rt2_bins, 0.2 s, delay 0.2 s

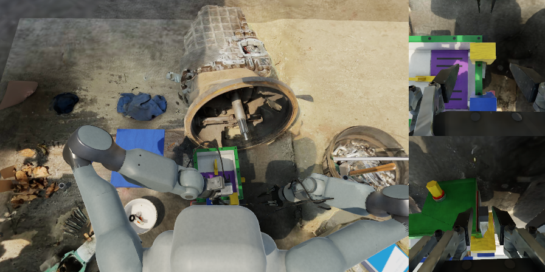R 284 -211 163, -3 61 -79, -100 -3 1, 28. L 278 -58 265, 5 -46 -88, -99 -11 0, 70. Camera 7 17 1583, 38 1 -93, 2 -100 -1

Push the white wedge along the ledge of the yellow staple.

0 128 128 128 128 128 128 185 128 128 128 128 128 128 76
